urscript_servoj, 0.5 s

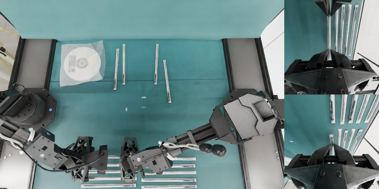R joints 22 38 -16 -6 56 -152, -190 52 44, 1 21 -98, -100 4 0, 7. L joints -38 4 39 11 36 -45, -189 181 50, -3 -22 -97, -100 1 3, 7. Camera -156 -16 796, 29 1 -96, 1 -100 -1
servoj([0.3859, 0.6712, -0.2775, -0.1100, 0.9840, -2.6591]) # right
rq_move(227) # right
servoj([-0.6670, 0.0764, 0.6725, 0.1904, 0.6249, -0.7918]) # left
rq_move(227) # left

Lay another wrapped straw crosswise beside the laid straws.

servoj([0.3910, 0.7236, -0.3035, -0.0990, 0.9626, -2.7008]) # right
rq_move(235) # right
servoj([-0.7101, 0.1630, 0.6610, 0.2440, 0.5882, -0.9074]) # left
rq_move(236) # left
